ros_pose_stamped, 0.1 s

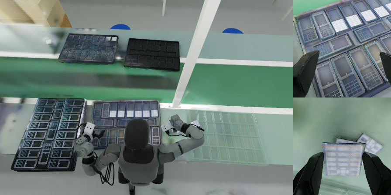R 236 -214 50, 2 -6 -100, 92 39 0, 46. L 154 283 168, 76 -29 -59, -35 -94 0, 82. Camera -168 -34 1167, 50 2 -87, 7 -100 2
right_pose: {position: {x: 0.2356, y: -0.2145, z: 0.0502}, orientation: {x: 0.551, y: 0.834, z: -0.019, w: 0.027}}
right_gripper: {position: 0.0463}
left_pose: {position: {x: 0.1540, y: 0.2826, z: 0.1680}, orientation: {x: 0.876, y: -0.157, z: 0.448, w: 0.082}}
left_gripper: {position: 0.0818}

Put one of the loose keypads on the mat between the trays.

right_pose: {position: {x: 0.2195, y: -0.2103, z: 0.0482}, orientation: {x: 0.386, y: 0.922, z: -0.023, w: 0.016}}
right_gripper: {position: 0.0352}
left_pose: {position: {x: 0.1540, y: 0.2827, z: 0.1680}, orientation: {x: 0.876, y: -0.157, z: 0.448, w: 0.082}}
